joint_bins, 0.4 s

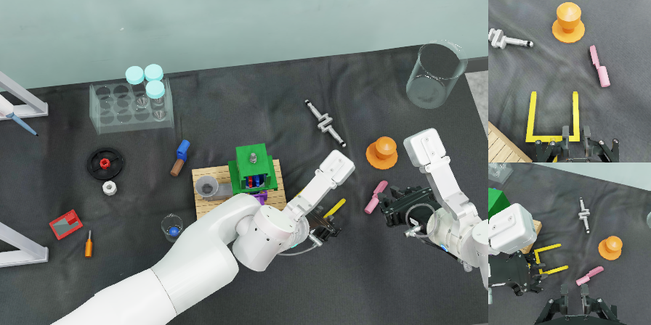R joints 49 75 -65 -125 95 35 -31, 444 -209 173, 66 26 -71, 37 -93 0, 17. L joints -50 14 74 -80 -69 45 16, 474 -117 35, 39 -50 -77, -77 -64 2, 18. Camera 86 69 1083, 44 -5 -90, -11 -99 0

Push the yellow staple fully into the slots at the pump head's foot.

128 128 128 128 128 128 128 63 127 122 131 138 131 124 123 63
